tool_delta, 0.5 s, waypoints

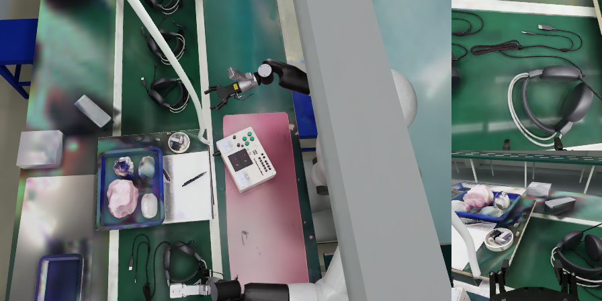R -65 1312 683, -91 25 -31, -33 -1 95, 69. L -96 1385 -37, -39 91 10, -5 -13 99, 69. Camera 1499, 0 94 33, 100 0 0

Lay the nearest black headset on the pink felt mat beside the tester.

L512485517503487493500
